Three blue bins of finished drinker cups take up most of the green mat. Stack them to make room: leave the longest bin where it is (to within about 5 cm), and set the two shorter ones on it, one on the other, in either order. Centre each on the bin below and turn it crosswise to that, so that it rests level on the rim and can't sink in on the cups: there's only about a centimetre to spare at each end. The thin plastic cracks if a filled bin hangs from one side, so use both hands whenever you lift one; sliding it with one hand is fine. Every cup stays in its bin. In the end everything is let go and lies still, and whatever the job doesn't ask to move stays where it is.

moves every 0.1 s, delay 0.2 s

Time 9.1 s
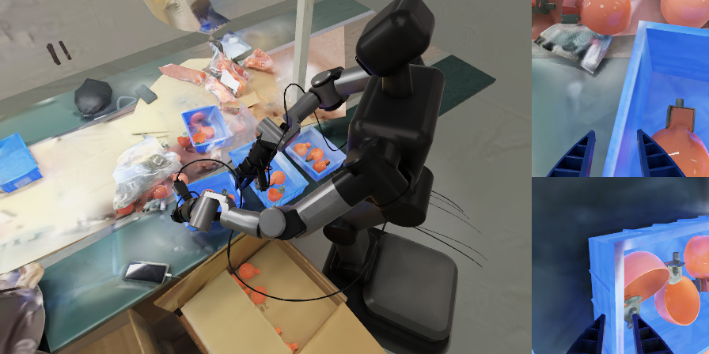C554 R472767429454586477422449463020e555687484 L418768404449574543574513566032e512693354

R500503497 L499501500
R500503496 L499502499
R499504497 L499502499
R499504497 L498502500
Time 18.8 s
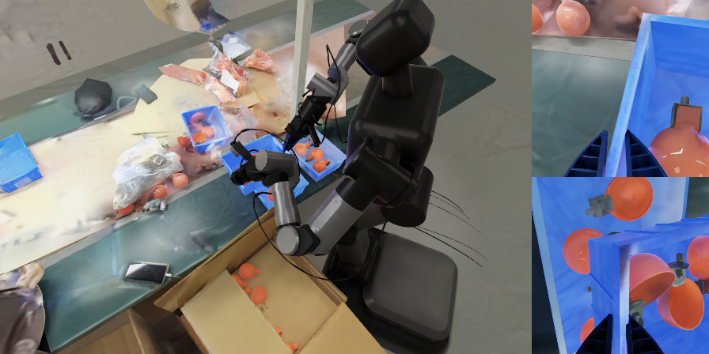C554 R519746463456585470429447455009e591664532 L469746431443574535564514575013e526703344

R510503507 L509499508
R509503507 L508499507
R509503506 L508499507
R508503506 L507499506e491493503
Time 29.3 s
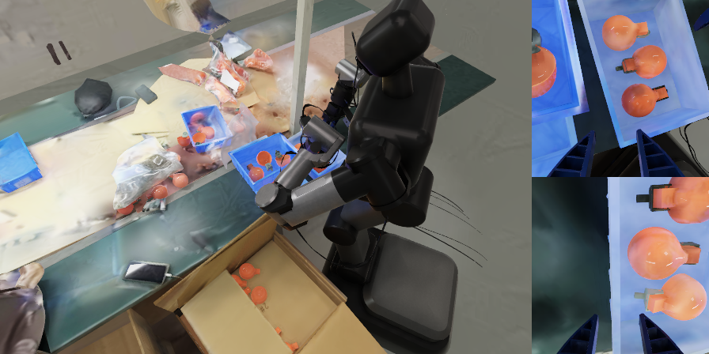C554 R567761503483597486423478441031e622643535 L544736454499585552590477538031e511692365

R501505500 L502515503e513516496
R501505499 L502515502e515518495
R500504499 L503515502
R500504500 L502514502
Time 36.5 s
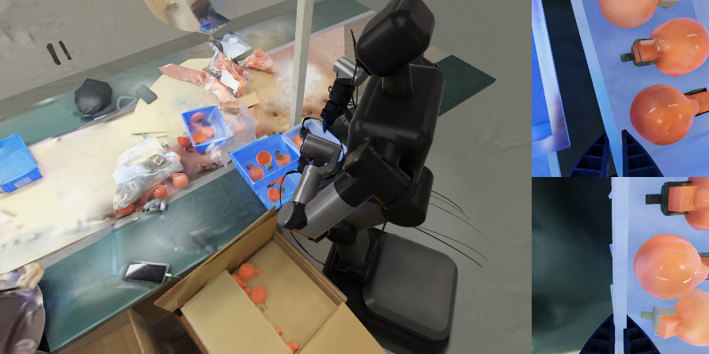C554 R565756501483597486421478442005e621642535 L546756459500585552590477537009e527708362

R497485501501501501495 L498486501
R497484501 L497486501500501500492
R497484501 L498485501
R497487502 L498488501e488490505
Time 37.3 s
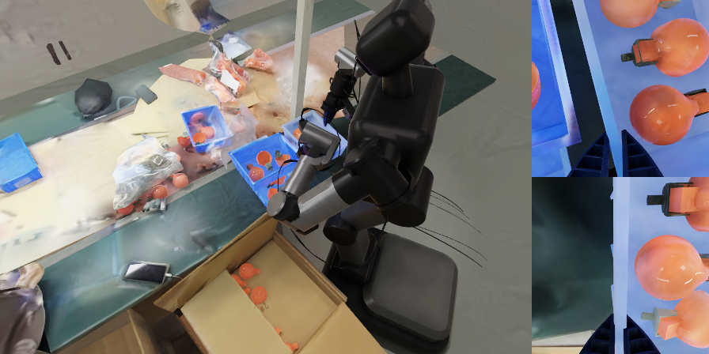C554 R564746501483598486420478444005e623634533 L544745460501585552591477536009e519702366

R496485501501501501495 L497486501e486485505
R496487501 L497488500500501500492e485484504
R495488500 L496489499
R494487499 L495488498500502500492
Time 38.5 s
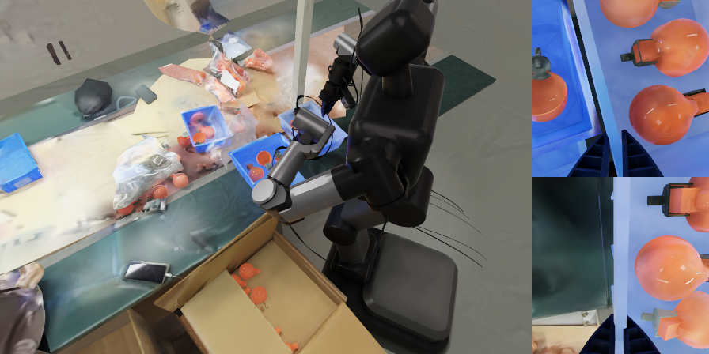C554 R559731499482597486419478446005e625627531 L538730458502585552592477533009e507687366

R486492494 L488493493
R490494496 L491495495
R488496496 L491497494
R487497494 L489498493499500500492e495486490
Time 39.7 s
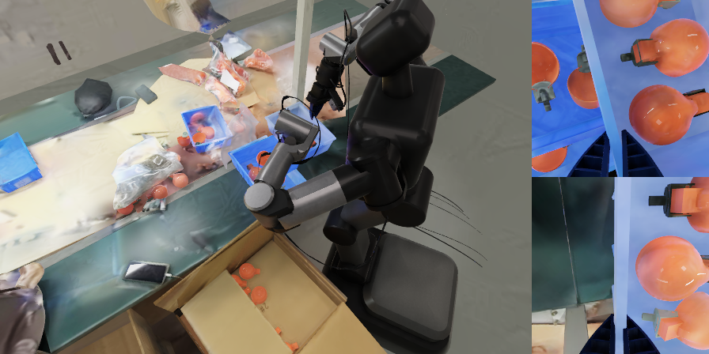C554 R546727490482597486419478446005e611639536 L525725450502586552592478533009e502674353

R485498494499499501495 L487499492
R487498495 L490499494
R488498495 L490500494499500501492
R487499494 L489501493
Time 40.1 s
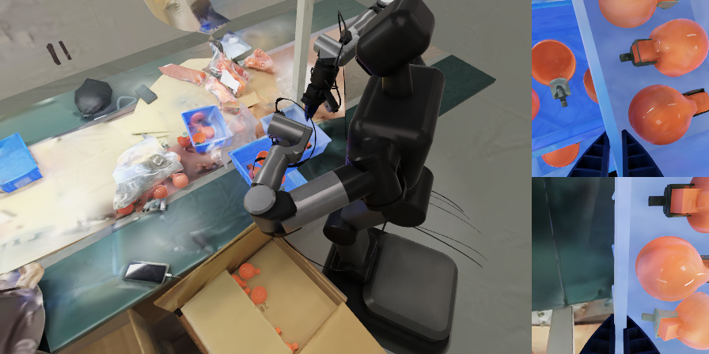C554 R541726488482597485419477445005e605642536 L520725446502586552592478533009e502669347

R485500493 L487502492
R485500493 L487502492
R486500493 L487502492
R488500494 L490502493
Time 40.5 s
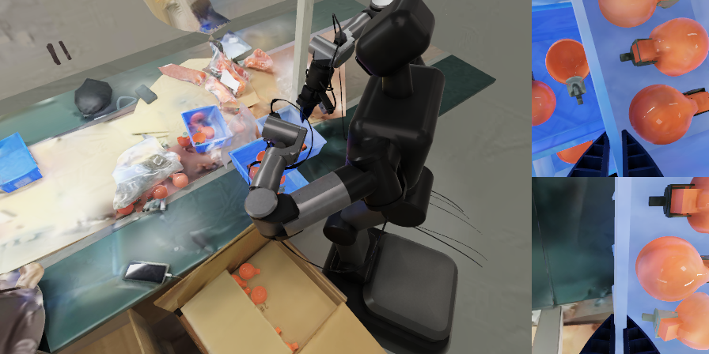C554 R536726485482597485419477445005e599645535 L515725444501586551592479533009e503667344

R488500495 L490502493
R487501494e485499497 L488503493
R485501494e484498496 L487503493
R485501494 L487503493
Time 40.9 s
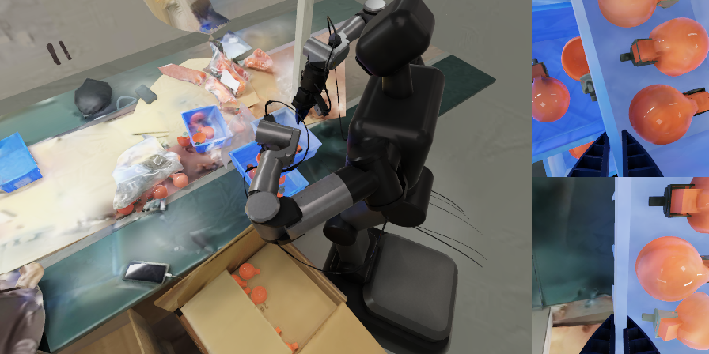C554 R531727482482597485419477445005e593648534 L510725441501586551592479533009e504666340

R486501494 L488503492
R489501495 L490502493
R489501495 L490503494
R488501495 L490503494
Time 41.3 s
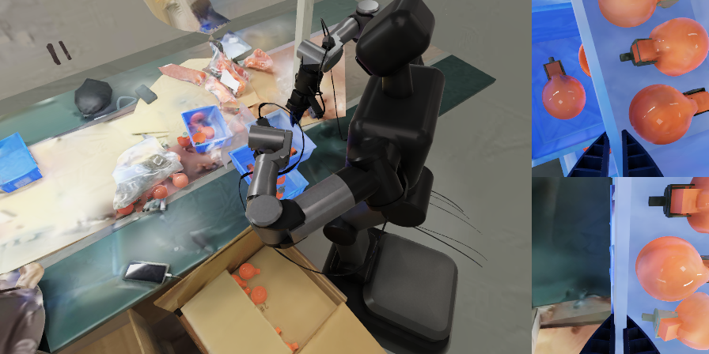C554 R526727479482597485420477445005e587648532 L505725438501586551592479533009e505664337

R488501495e488495496 L490503494
R489501496e490493496 L491503495
R490501497 L492503495
R491501496 L493503495499499499492
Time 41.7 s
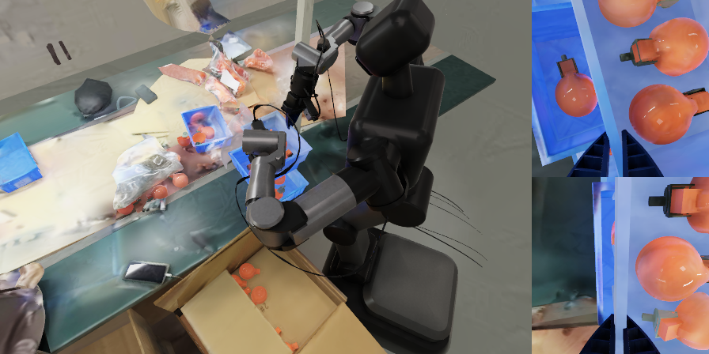C554 R521728477482597485420477445005e583649531 L501726436501586551592479533009e505664336

R492501497 L494503496
R493501497 L494502496
R493501497 L495502496
R494501498e495495498 L496503497
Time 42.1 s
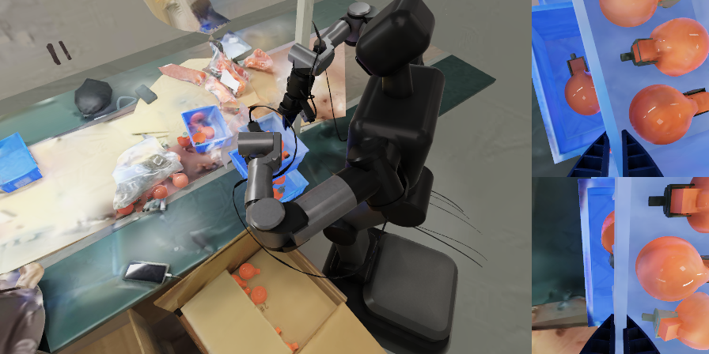C554 R519728476482597485419477445005e580649530 L498727435501586551592479533009e506663335

R495501499e496494498 L496503497
R495501499 L497503497
R495501498 L497503497
R496502498 L497503497
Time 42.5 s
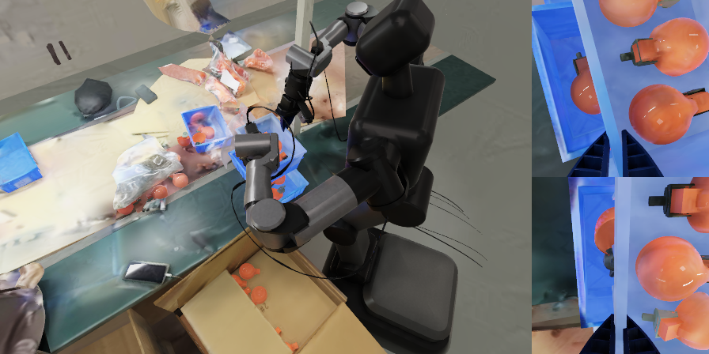C554 R517729475482597485420477445005e578648529 L496727434501586551592479533009e506663334

R496501499 L497503498
R497501499 L498503498
R497502500 L499503498
R498503499 L500504498
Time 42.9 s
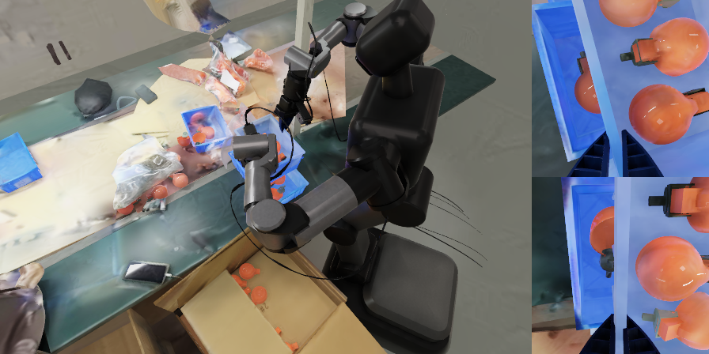C554 R516729475482597485419477445005e577648528 L495728433501586551592479533009e506663334

R498503500e499496500 L499505499
R498504500e499496500 L499505499
R498503500 L500505499
R499503500 L500505499
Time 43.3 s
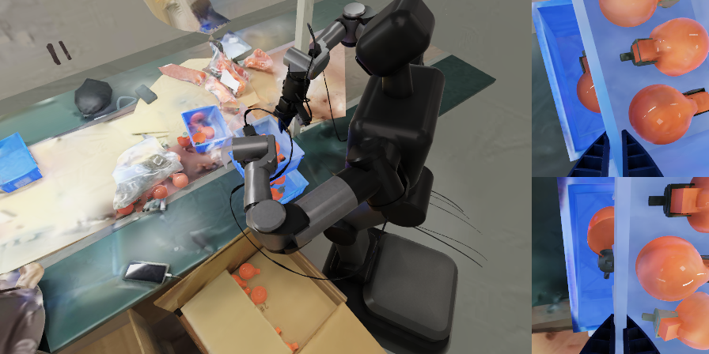C554 R515730474482597485420477445005e576648527 L494729433501586551592479534009e506664334

R499504500 L500506499
R499503500 L500505499
R499502499 L501504498
L501503499
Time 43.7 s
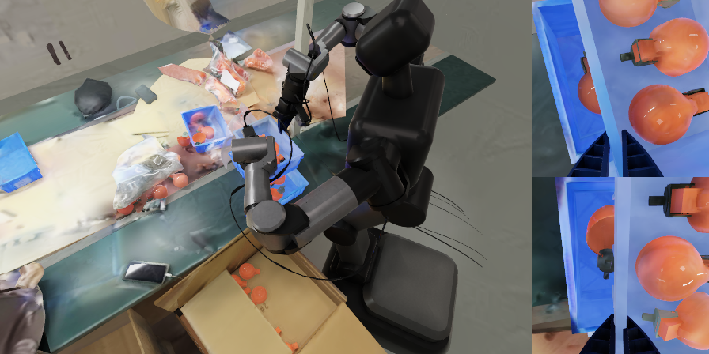C554 R515732474482597485420477445005e575648527 L494730433501586551592479534009e506664334

L501502499
L501502499
L501502499
L501502499
L501502499
L501502499
hold
R500499500499500500540 L501501499499500500537
R500499500499500500540 L500500500499500500537
R501500501500500500529 L499499501500500500527
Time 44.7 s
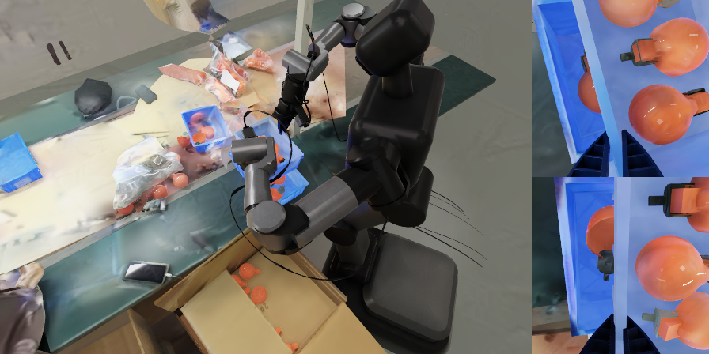C554 R514732474482597485420476445010e575648527 L494731433501586551592479534013e506665334

R502500501500500500509 L498498501500500500507
R503494502 L497492500
R504489501 L496486500
R504486502 L495483500
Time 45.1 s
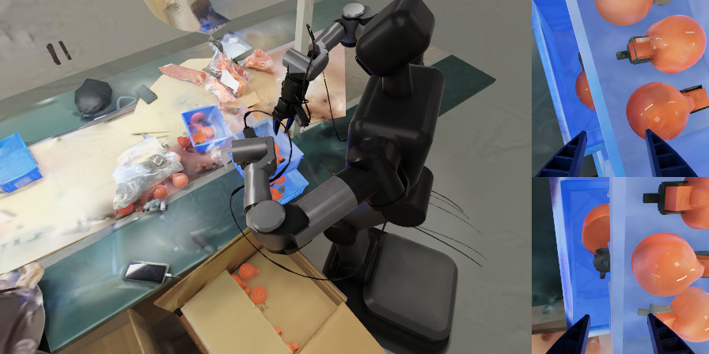C554 R514731474481597485420476446044e576648527 L495731433503587550592478534045e506664334

R504487501 L496486501
R503487501 L496485501
R502486501 L496484500
R502485501 L496483500
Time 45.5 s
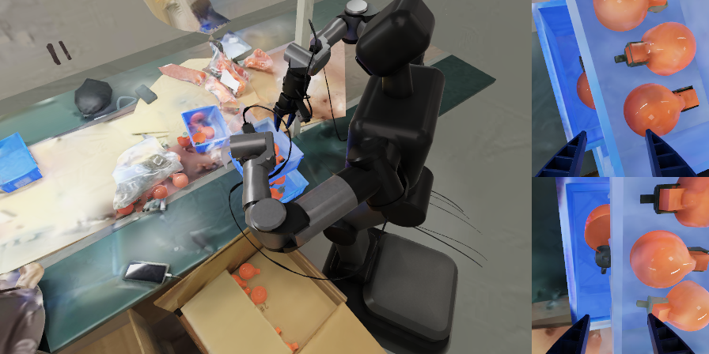C554 R515726475481597484419476446044e577645528 L494726432503587550592478533045e506662334

R502487501 L497485501
R502487501e501486499 L497485501
R502486501e501484499 L497484500
R502486502 L497483500
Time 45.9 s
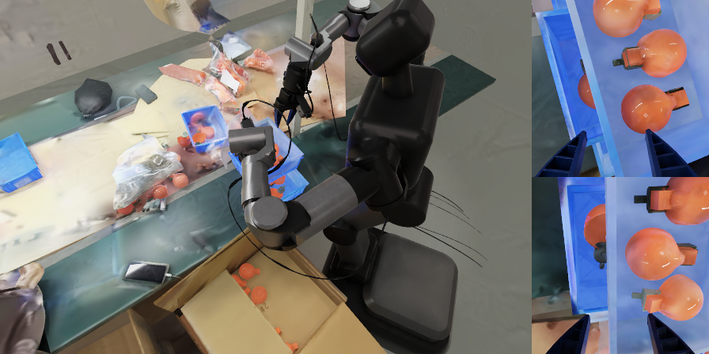C554 R515721475481597484419475446044e578642528 L494720432503587550592478533045e505659334

R502488501 L497485501
R502494501 L497491501
R501498500 L497496501
R502500500 L498497500
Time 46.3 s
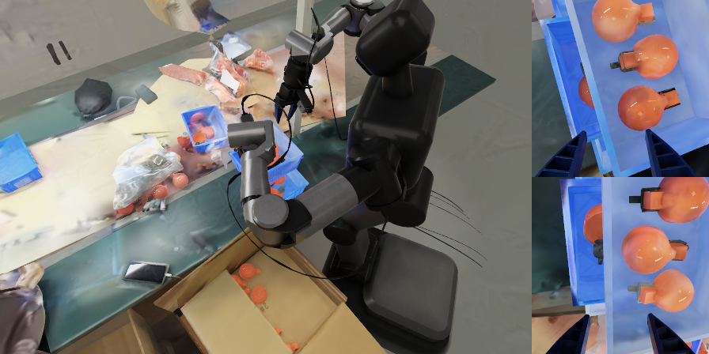C554 R515716475481597484420475446044e578638528 L494715432503587550592478533045e505657334

R502500500 L498497500
R502500500 L498498500
R502500500 L498498500
R502500500 L497498500
L497498500
L498498501
L498498501
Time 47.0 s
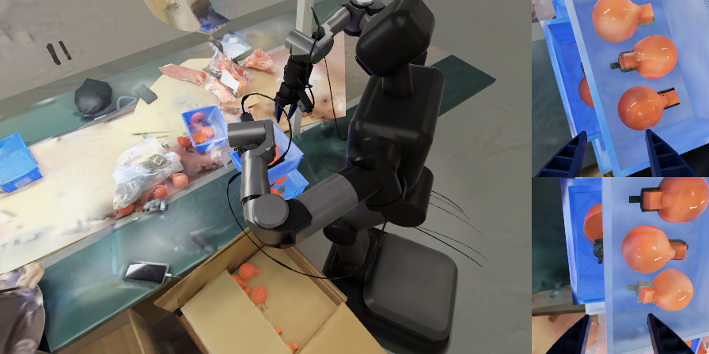C554 R515716475481597485420476446044e578638528 L494715432503587550592478533045e505657334

L498498500
L498498500
L498498501
L498498501
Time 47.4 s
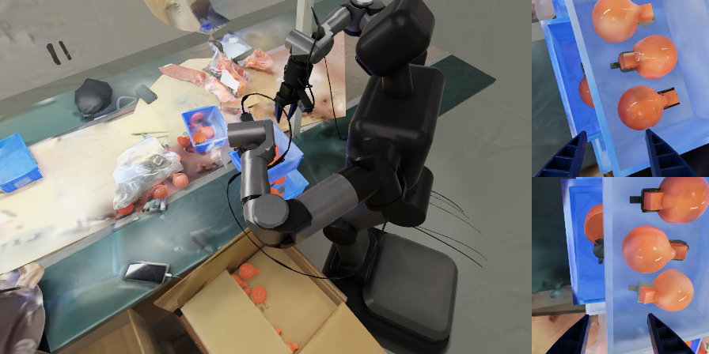C554 R515716475481597485420476446044e578638528 L494715432503587550592478533045e505657334

L498498500
L498498500
L498498501
L497498501
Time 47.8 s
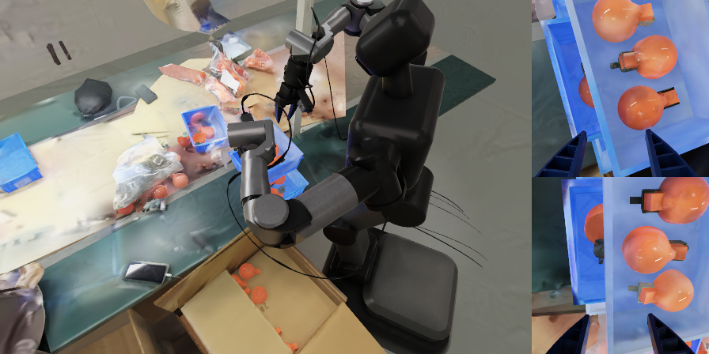C554 R515716475481597485420476446044e578638528 L494715432503587550592478533045e505657334

L497498500
L498498500
L498498501
L498498501
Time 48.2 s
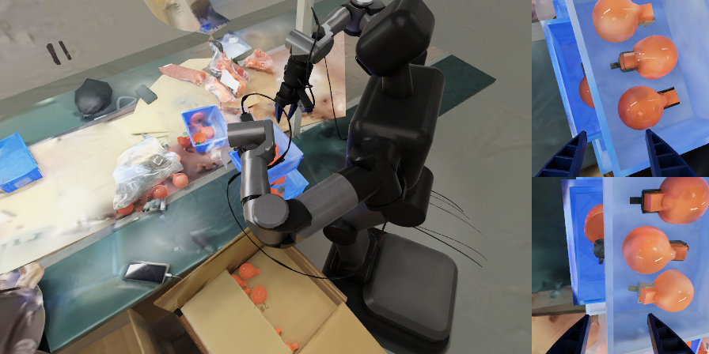C554 R515716475481597485420476446044e578638528 L494715432503587550592478533045e505657334

L498498500
done
